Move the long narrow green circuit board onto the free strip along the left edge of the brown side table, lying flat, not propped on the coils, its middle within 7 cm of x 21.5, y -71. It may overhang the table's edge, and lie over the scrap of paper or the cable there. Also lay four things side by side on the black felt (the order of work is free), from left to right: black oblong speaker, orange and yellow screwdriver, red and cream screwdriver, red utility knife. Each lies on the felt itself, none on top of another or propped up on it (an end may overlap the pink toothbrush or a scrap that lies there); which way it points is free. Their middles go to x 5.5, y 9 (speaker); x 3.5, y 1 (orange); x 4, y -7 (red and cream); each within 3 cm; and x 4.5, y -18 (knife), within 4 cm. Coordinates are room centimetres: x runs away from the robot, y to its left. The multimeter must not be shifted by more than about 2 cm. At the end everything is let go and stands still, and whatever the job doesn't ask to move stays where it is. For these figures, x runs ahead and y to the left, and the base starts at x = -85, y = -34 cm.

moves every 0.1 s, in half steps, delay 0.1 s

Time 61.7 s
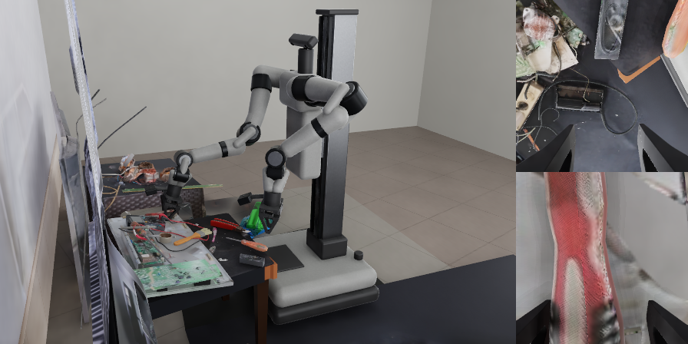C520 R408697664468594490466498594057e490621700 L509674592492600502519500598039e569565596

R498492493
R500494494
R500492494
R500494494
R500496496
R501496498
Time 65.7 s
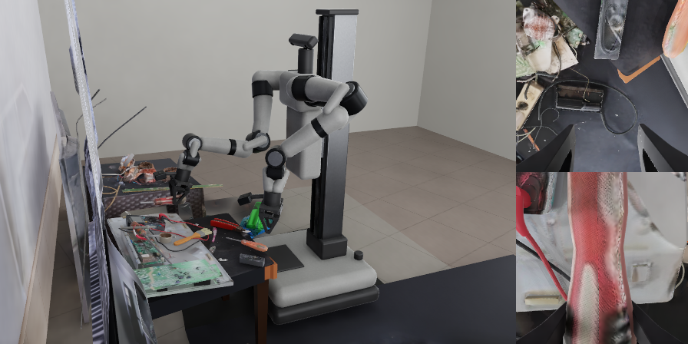C520 R419682662471594485454500589032e499631707 L509674592492600502519500598039e569565596

R559506490503450497490
R557502492503450499490
R552500492504450500490
R550500491504450500490
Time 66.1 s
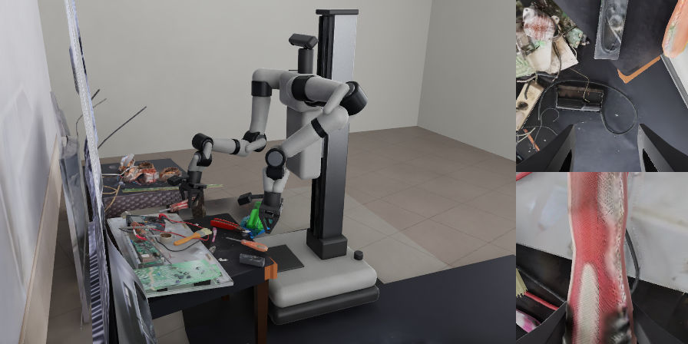C520 R433683658480595477426501567032e495634723 L509674592492600502519500598039e569565596

R547500490504450500490
R544498487504450501490
R540498485504450501490
R535502486504450501490
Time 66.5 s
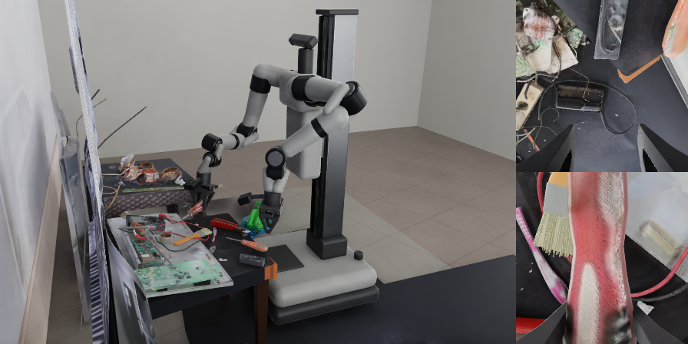C520 R446684654491596474406501535032e485627734 L509674592492600502519500598039e569565596

R531502486502450501490e442424519
R530504490504450501490e445422509
R521502489505450504490
R518500481503450503490
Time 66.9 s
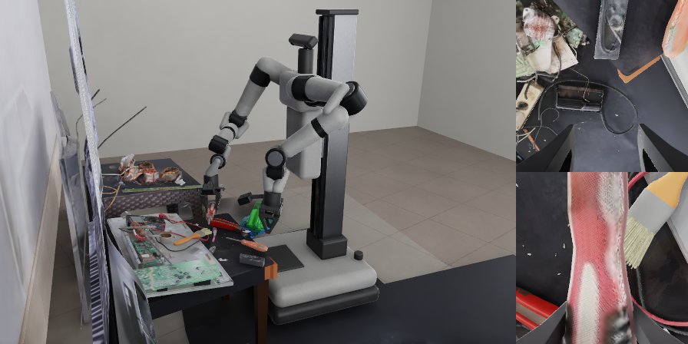C520 R456686650503596474400502497032e476615737 L509674592492600502519500598039e569565596

R518502481503450503490
R516502480502450505490
R521500472500448504490
R524500471501448503490
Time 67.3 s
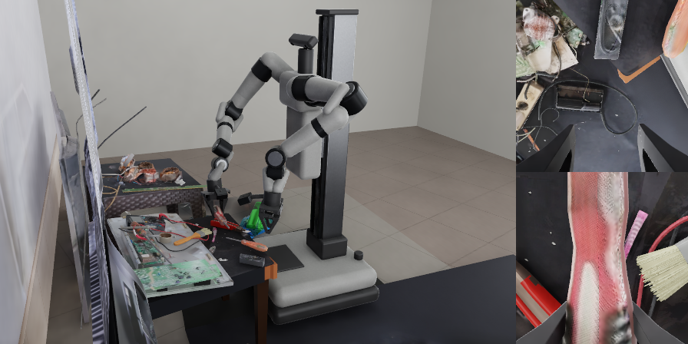C520 R462689648511597478408501461032e471605734 L509674592492600502519500598039e569565596

R523502472501448503490
R523502472500448504490
R525504473502448505490
R528504472503446503490
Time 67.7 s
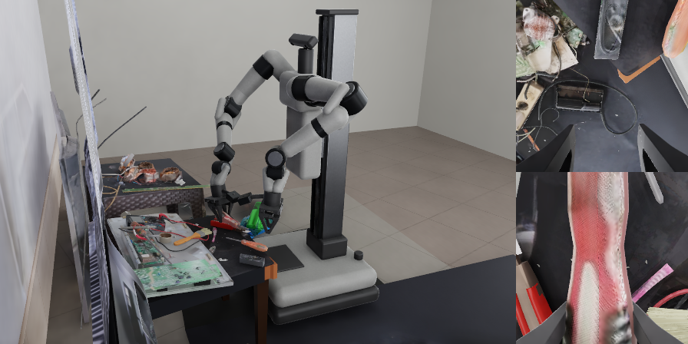C520 R468692644517597484428501430032e470600728 L509674592492600502519500598039e569565596

R528512472501446503490
R528522472500448504490
R517542483500468504490
R509554488499488502490
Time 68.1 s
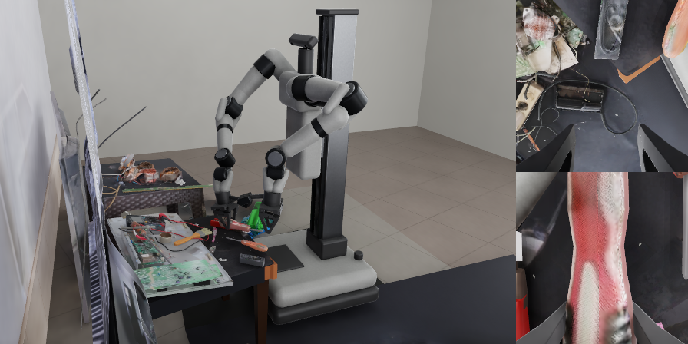C520 R474696639519598492457500410032e471600720 L509674592492600502519500598039e569565596

R505548498
R503534497
R501510492
R500496489
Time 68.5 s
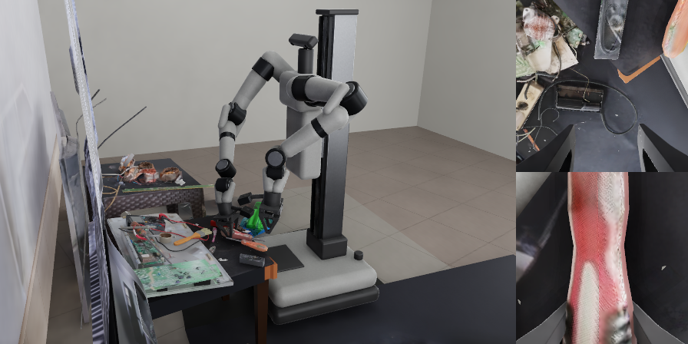C520 R475706640519598493460502408032e475605717 L509674592492600502519500598039e569565596

R497494490
R499494491
R499492491
R496494494
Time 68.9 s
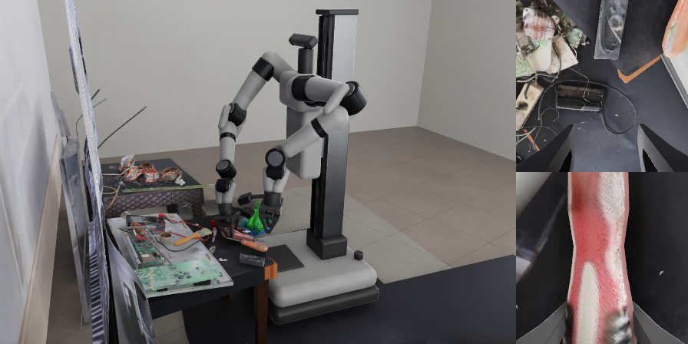C520 R475706640519598493460501408032e475605716 L509674592492600502519500598039e569565596

R498494495
R498494495
R497496497
hold
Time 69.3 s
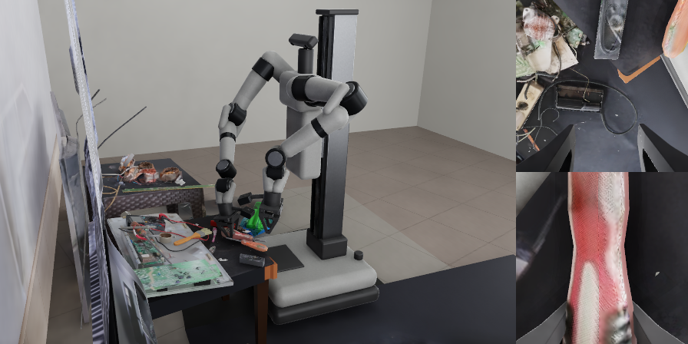C520 R475706639519598493461501408032e475605716 L509674592492600502519500598039e569565596

hold
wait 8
R500496500500500500517
R500496500500498500517
R500496500500500500515
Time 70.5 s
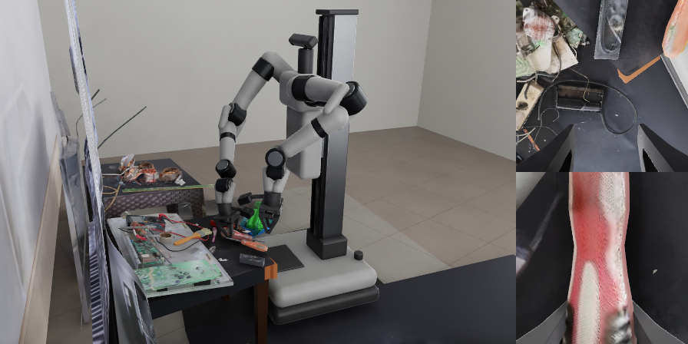C520 R475706639519598493461501408038e475605716 L509674592492600502519500598039e569565596

hold
hold
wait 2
R495468502
R489438507
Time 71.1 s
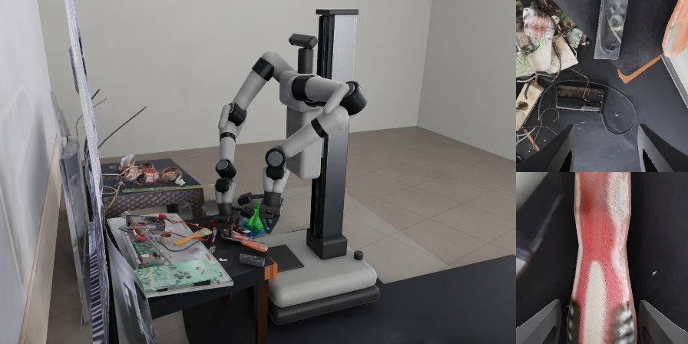C520 R475705639519598492461500408047e474604717 L509674592492600502519500598039e569565596

R476412523502502501500
R465408549504508501500
R450420586504518501500
R444434609504524501500
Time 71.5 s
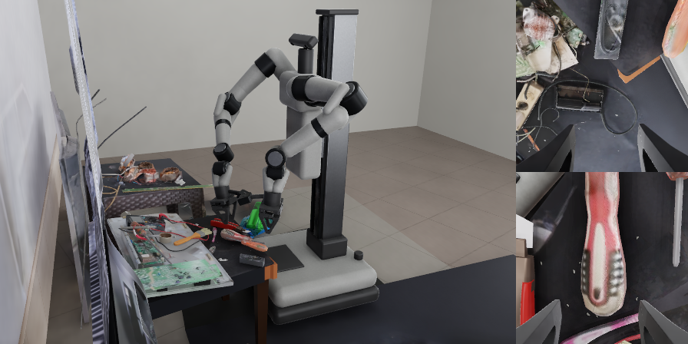C520 R472688642519598491458499409047e469594725 L509674592492600502519500598039e569565596

R442446613504526501500
R447448606502526501500
R466458579500518500500
R474470558502514501500
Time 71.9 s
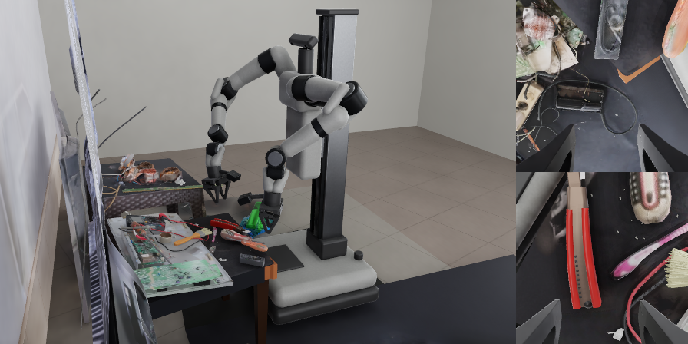C520 R462677662517598489444501417047e465583743 L509674592492600502519500598039e569565596

R484484530502508501500
R498490506
R503494499
R503496499
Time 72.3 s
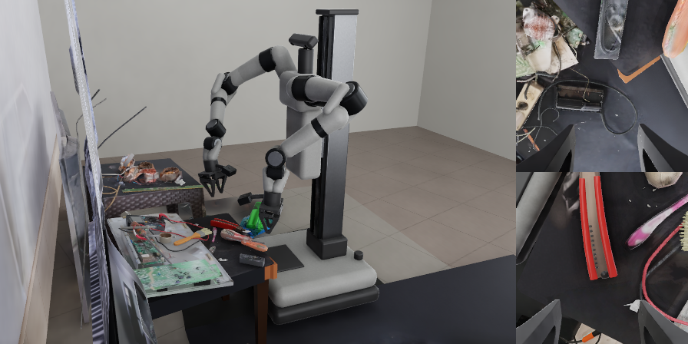C520 R459675668516598489440501420047e466579749 L509674592492600502519500598039e569565596

R503496499
R503496499
R503496499
R501496498
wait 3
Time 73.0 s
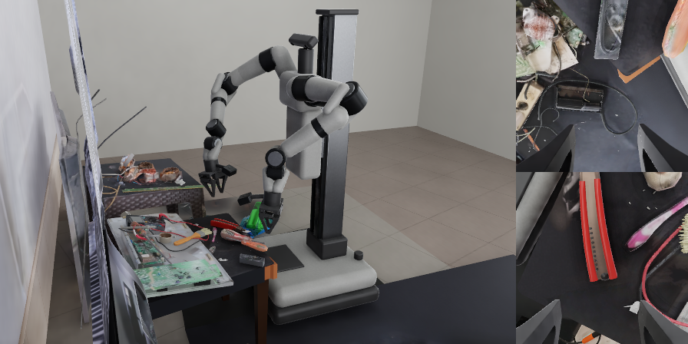C520 R460674668516598489440501420047e466579749 L509674592492600502519500598039e569565596

hold
hold
hold
hold
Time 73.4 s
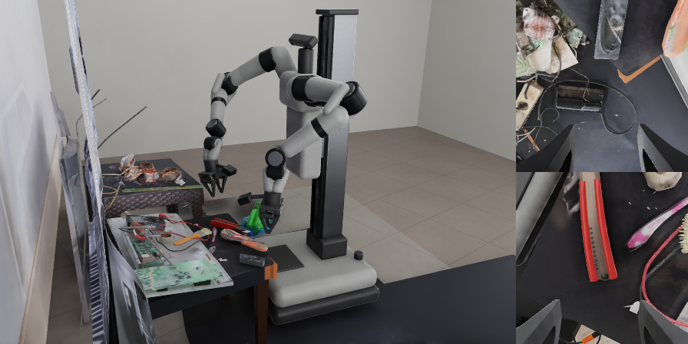C520 R460674668516598489440501420047e466579749 L509674592492600502519500598039e569565596

hold
hold
hold
hold
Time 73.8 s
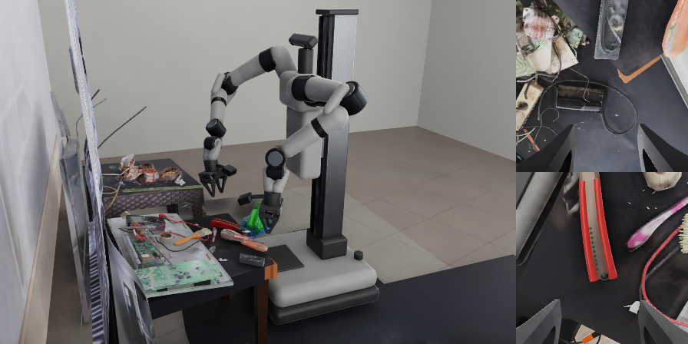C520 R460674668516598489440501420047e466579749 L509674592492600502519500598039e569565596

done
